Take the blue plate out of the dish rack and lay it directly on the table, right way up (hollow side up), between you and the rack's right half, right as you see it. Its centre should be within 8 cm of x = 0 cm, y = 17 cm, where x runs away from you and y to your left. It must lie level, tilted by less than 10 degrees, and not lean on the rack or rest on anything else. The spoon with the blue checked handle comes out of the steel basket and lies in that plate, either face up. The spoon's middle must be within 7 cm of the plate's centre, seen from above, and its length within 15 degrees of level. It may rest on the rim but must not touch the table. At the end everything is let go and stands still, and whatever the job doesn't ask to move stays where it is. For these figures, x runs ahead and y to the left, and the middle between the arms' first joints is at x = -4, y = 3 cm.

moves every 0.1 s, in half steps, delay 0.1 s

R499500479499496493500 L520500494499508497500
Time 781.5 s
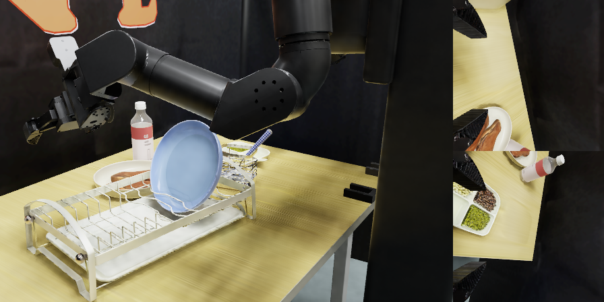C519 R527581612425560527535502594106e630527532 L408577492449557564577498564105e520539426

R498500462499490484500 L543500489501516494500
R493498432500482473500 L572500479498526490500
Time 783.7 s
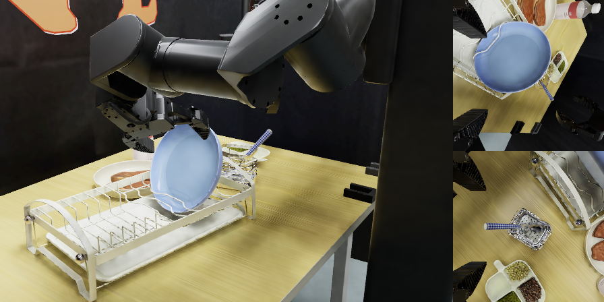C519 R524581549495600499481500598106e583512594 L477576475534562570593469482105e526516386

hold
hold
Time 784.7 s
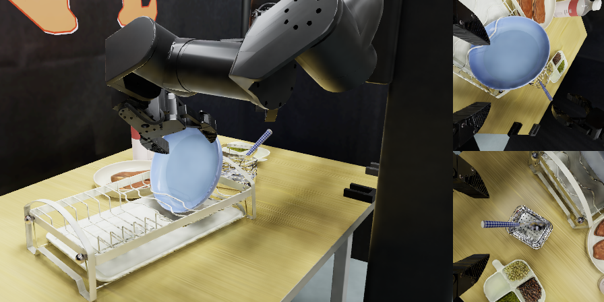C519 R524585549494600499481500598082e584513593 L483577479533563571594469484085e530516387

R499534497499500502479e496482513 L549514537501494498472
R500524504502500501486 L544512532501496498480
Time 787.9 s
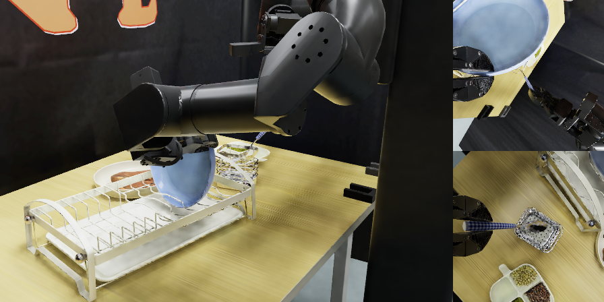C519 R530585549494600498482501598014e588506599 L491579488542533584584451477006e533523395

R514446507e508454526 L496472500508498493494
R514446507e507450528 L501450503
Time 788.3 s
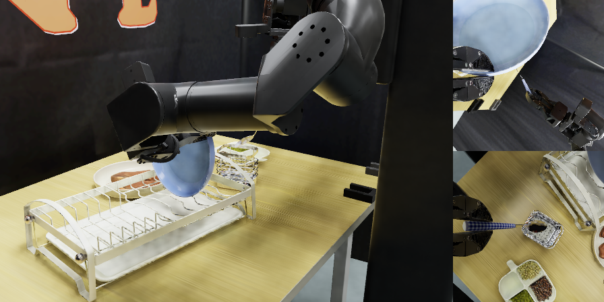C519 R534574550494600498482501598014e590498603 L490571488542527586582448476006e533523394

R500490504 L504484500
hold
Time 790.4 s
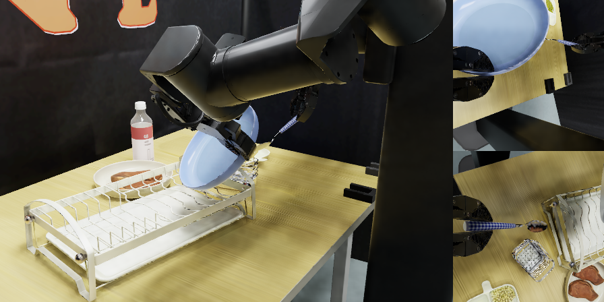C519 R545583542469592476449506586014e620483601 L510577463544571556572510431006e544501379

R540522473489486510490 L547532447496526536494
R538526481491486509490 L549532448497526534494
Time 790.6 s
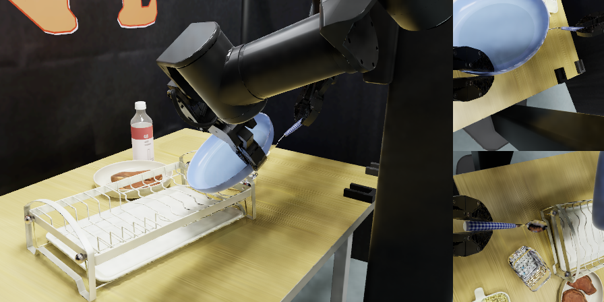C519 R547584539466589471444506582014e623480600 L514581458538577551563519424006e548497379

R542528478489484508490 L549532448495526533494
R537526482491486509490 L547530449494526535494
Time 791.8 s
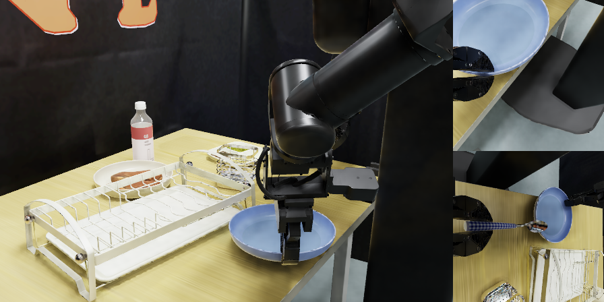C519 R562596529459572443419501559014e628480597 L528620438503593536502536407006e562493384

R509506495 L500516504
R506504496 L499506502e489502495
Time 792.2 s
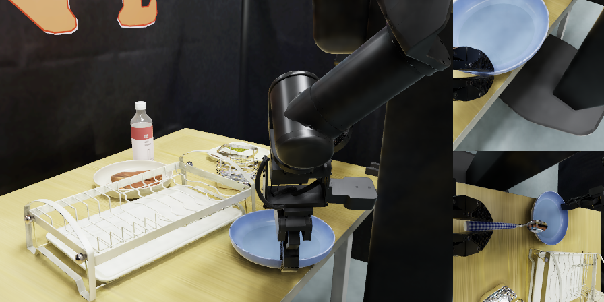C519 R563597528459571442418501558014e628481597 L527623439503593536502536407006e560495384

L506502501
L506502501
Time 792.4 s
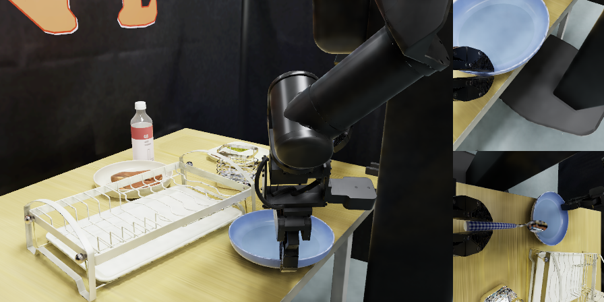C519 R563597528459571442418501558014e628481597 L527623439503593536502536407006e560495384

hold
hold
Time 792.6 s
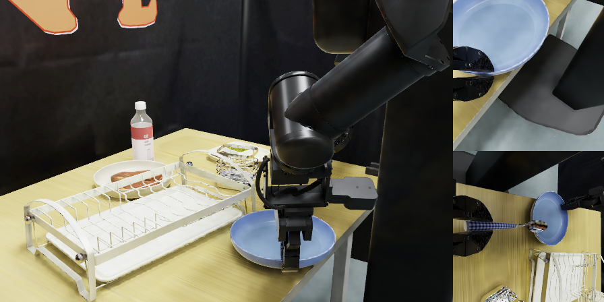C519 R564597528460571442418501558014e628481597 L528623439503593536502536407006e560495384

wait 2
L500506500
L500512500
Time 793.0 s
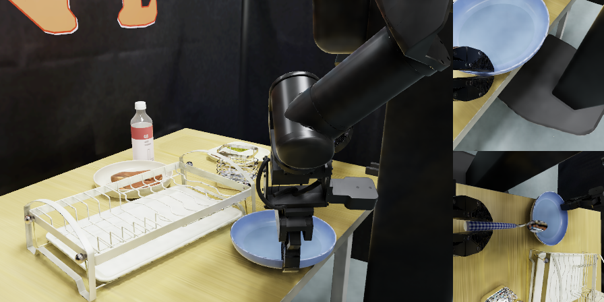C519 R564597528460571442418501558014e628481597 L528623439503593536502536407006e560496384

L497510501
L496510503
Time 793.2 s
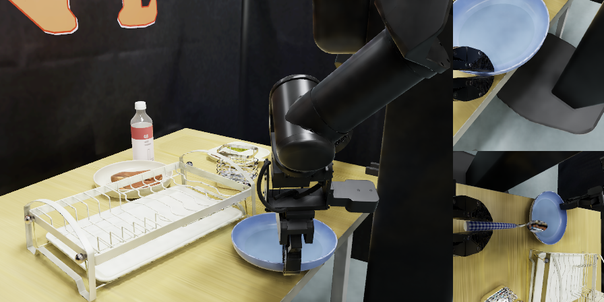C519 R564597528460571442418501558014e628481597 L528624439504593536502536407006e559496384

L496512503e483506494
L498514504e481506493
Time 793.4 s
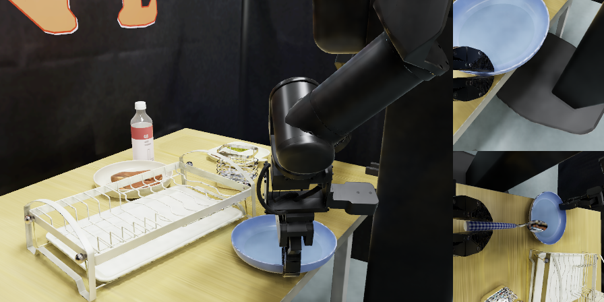C519 R564597528460571442418501558014e628481597 L528625439503593536502536407006e559497384

L499514502
L500514500
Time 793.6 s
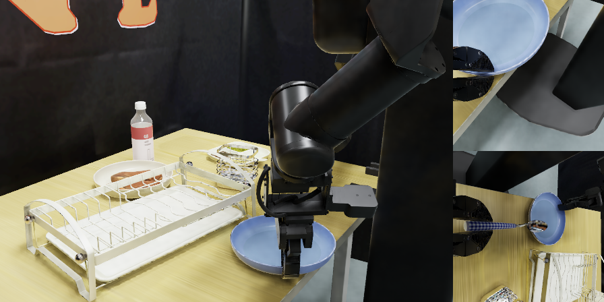C519 R564597528460571442418501558014e628481597 L528626439503593536502536407006e557497383

L500500500
L500500500500500500494
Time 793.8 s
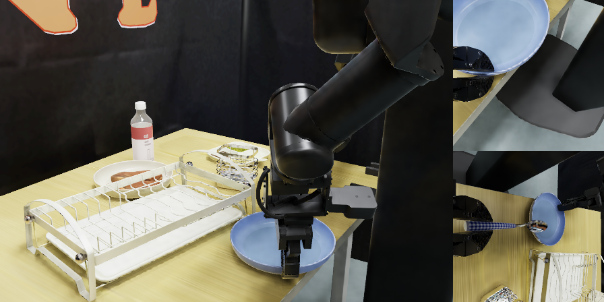C519 R564597528460571442418501558014e628481597 L528626440503593537502537407006e557498383

hold
hold
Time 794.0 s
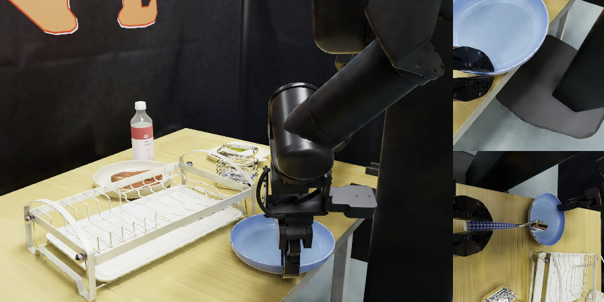C519 R564597528460571442418501558014e628481597 L528626440503593538502538407006e557498383

R488508479 L499502497500500500525
R477516456 L499502497500500500525
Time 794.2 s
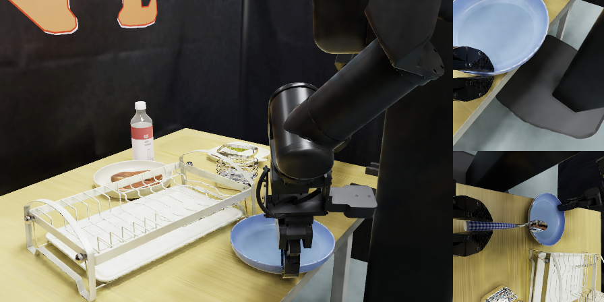C519 R563598528460571442418501558014e627482597 L528626440503593538503537407008e557498383

R458522417 L499502497500500500520
R445528394 L496500503500500500508
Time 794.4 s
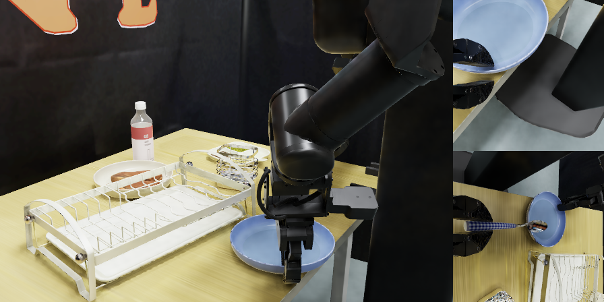C519 R561600523460572443419501558014e626488596 L528627439504593537503537407025e557498383

R439528382 L497476492
R441528383 L497450483
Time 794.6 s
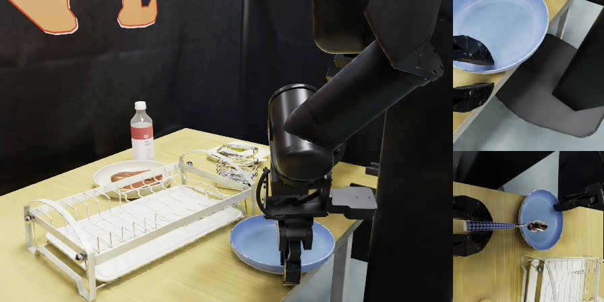C519 R555604512460571443419501558014e623497594 L528626440503593537503537407029e557497383

R442530386e469604439 L494436471
R443534388e469602425 L491434469e491434469
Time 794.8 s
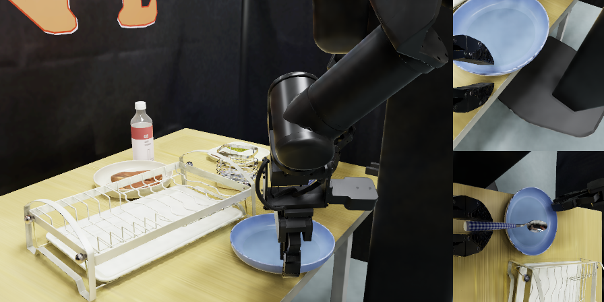C519 R549607500460571442418501558014e619508589 L527621438503593538503538407030e557493381

R447536402 L484430468e484428468
R453538413 L481424466
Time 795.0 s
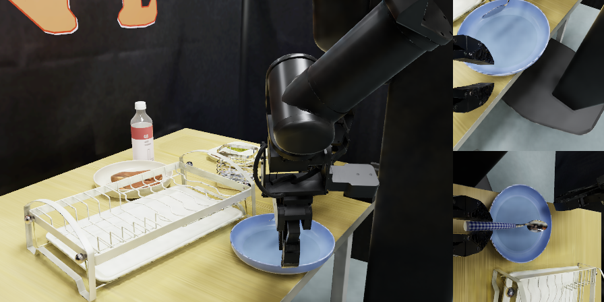C519 R543611489460571442418501558014e616518582 L526614435503592538503538407030e556486378

R466544442 L474420466
R480546459 L473420465
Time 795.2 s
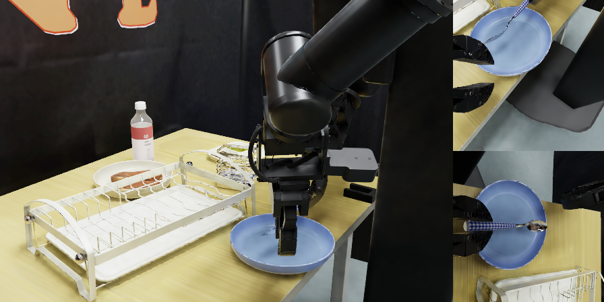C519 R539614481459570442418501558014e612524576 L524606433503592538503538407030e555479376

R489546481 L483452476
R494540488 L496484489
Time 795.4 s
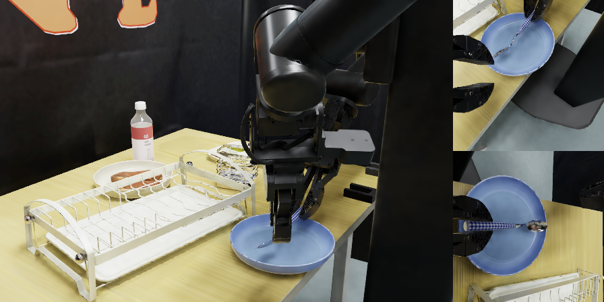C519 R537619478459570442418501558014e609528572 L521599430503593537503537407030e554473374

R497530496
R499520497
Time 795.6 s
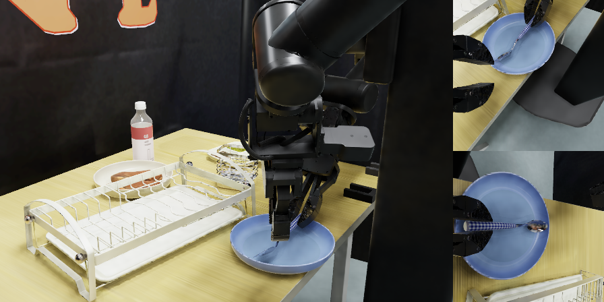C519 R536623477459570442418501558014e608529570 L521598429503593537503537407030e554472374

R500508500
hold
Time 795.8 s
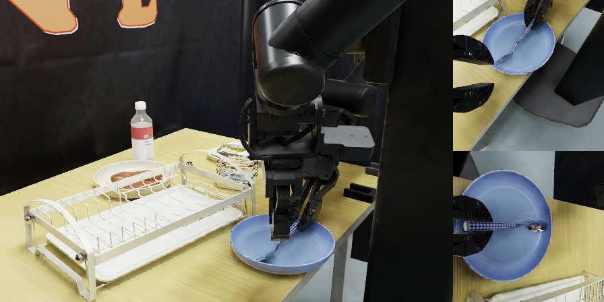C519 R536624477460571442418501558014e607530569 L521598429503593537503537407030e554472374

hold
hold
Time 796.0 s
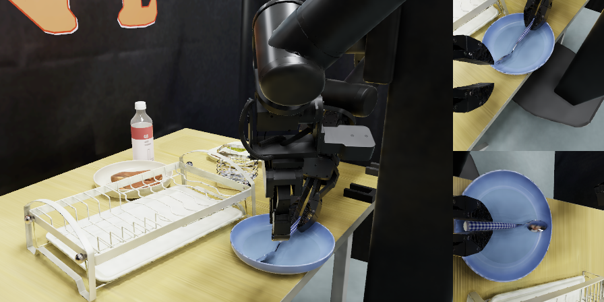C519 R536624477460571442418501558014e607530569 L521598429504593537503537407030e554472374

hold
R500500500500500500519
R500500500500500500519
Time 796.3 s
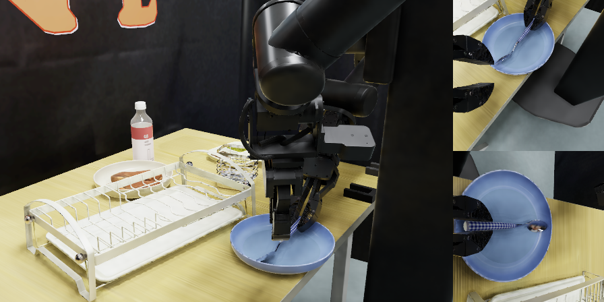C519 R536624477460571442418501558015e607530569 L521598429504593537503537407030e554472374

R500500500500500500516
R500500500500500500507
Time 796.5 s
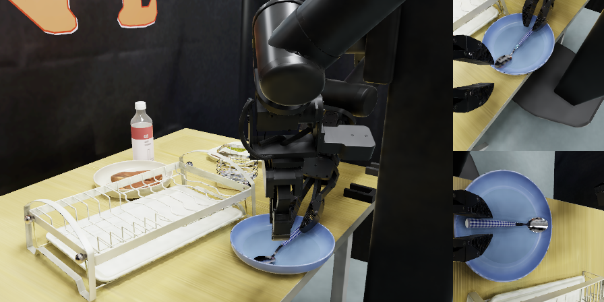C519 R536624477460571442418501558028e607530569 L521598429504593537503537407030e554472374

hold
hold
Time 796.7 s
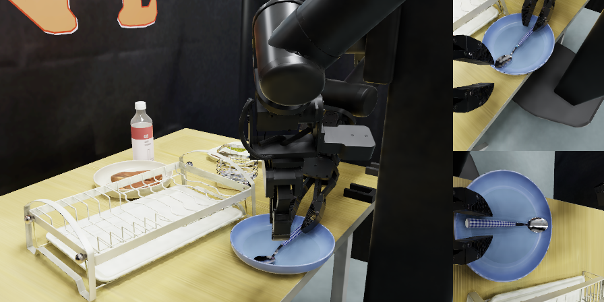C519 R536624477460571442418501558031e607530569 L521598429504593537503537407030e554471374

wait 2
R509468513
R517436524
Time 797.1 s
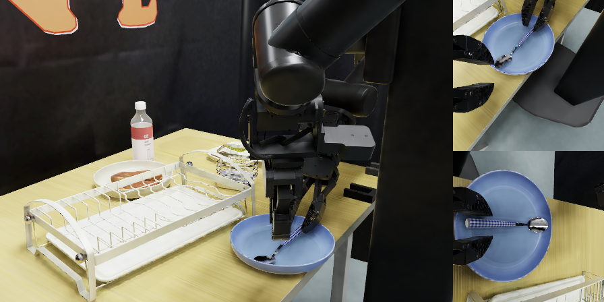C519 R536623477460571442418501558032e608529570 L521598429504593537503537407030e554471374

R522410533
R521398535
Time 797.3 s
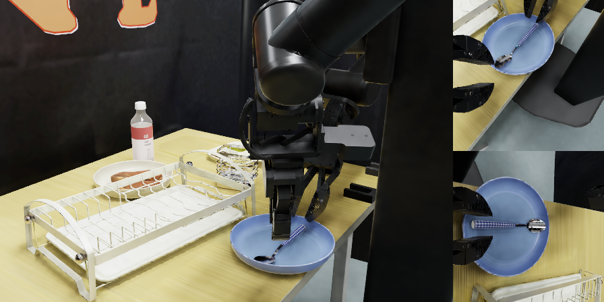C519 R539617480460571442418501558032e611525574 L521598429504593537503537407030e554471374

R524394538
R523392540
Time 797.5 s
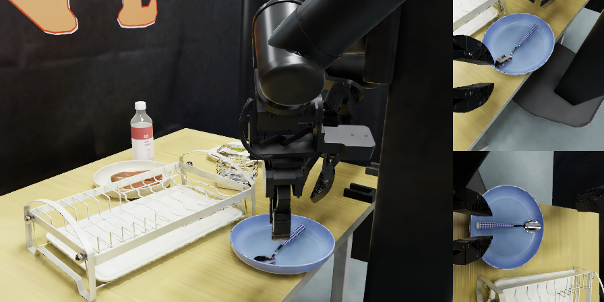C519 R542607484460571442418501558032e615520579 L521598429504593537503537407030e554471374

R512434526
R498476508e514488502
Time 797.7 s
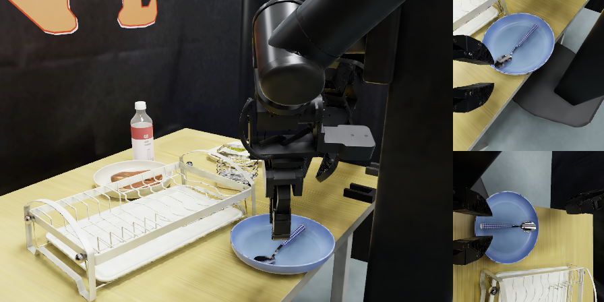C519 R544597487460571442418501558032e618514584 L521598429504593537503537407030e554471374

Re507502495
hold
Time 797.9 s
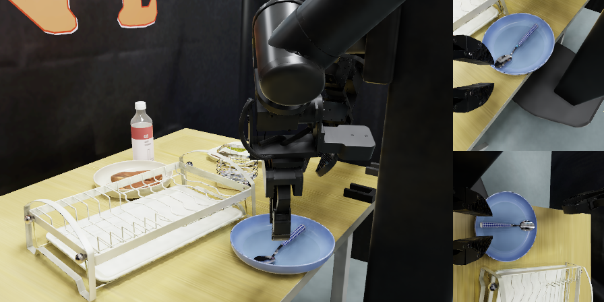C519 R544596488460571442418501558032e619513584 L521598429504593537503537407030e554471374

hold
hold
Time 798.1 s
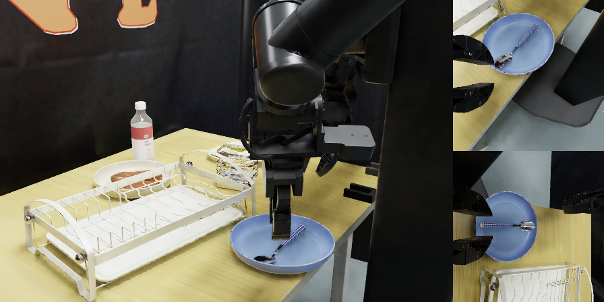C519 R544596488460571442418501558032e620513584 L521598429504593537503537407030e554471374

hold
hold
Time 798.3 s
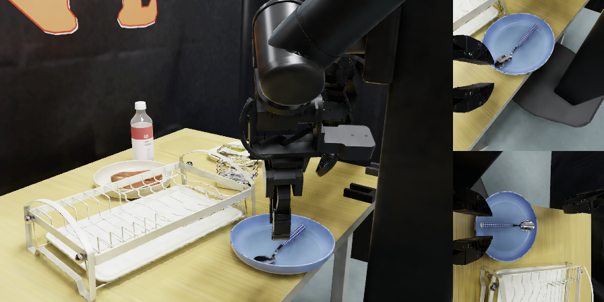C519 R544596488460571442418501558032e620513584 L521598429504593537503537407030e554471374

hold
hold
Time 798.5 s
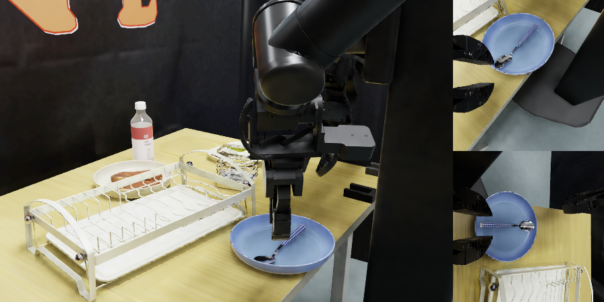C519 R544596488460571442418501558032e620513584 L521598429504593537503537407030e554471374

hold
hold
